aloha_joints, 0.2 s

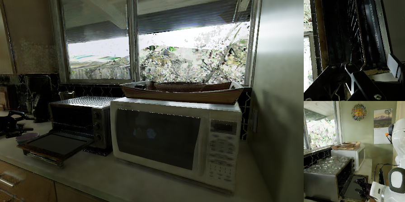R joints 23 8 51 -136 -82 91 55, 373 354 166, 90 -37 -23, -19 14 -97, 55. Camera 33 -579 428, 85 48 -19, 49 -87 -2
[0.396, 0.135, 0.893, -2.372, -1.432, 1.593, 0.959, 0.62]

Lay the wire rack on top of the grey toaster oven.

[0.394, 0.177, 0.857, -2.427, -1.495, 1.508, 0.997, 0.63]
